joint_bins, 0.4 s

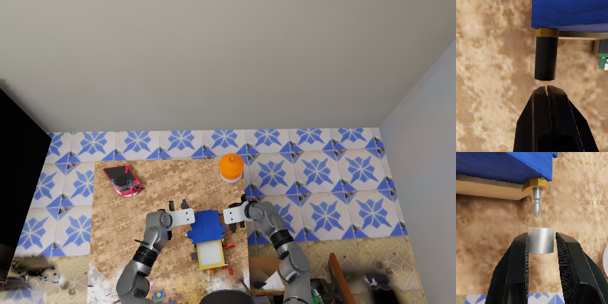R joints -62 -24 47 49 -7 -8 49, 376 -23 62, 27 57 -78, 90 14 42, 18. L joints -50 45 -37 17 15 29 -66, 345 158 62, 25 -24 -94, -96 -17 -21, 0. Camera 73 13 1146, 44 -3 -90, -3 -100 2

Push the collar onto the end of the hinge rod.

128 131 129 123 127 135 127 0 128 128 128 128 128 128 128 0
